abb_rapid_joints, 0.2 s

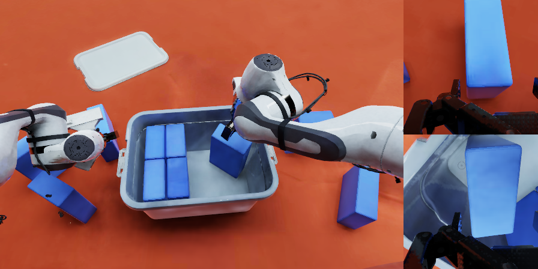R joints -36 17 65 -112 -15 129 -20, 563 -112 272, 10 13 -99, -80 60 0, 87. L joints -8 2 12 -140 86 168 76, 570 399 188, 58 25 -78, 41 -91 1, 88. Camera 66 -9 980, 56 1 -83, 2 -100 0
T_ROB_R: MoveAbsJ [-35.8,17.1,64.6,-112.5,-14.8,128.7,-20.2], vmax, fine, tool0;
T_ROB_R: g_MoveTo 87.1;
T_ROB_L: MoveAbsJ [-7.9,2.0,12.3,-140.1,85.6,167.6,75.8], vmax, fine, tool0;
T_ROB_L: g_MoveTo 87.8;

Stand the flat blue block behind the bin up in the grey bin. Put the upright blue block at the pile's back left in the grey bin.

T_ROB_R: MoveAbsJ [-38.6,16.2,66.6,-113.8,-12.9,129.3,-24.9], vmax, fine, tool0;
T_ROB_R: g_MoveTo 87.8;
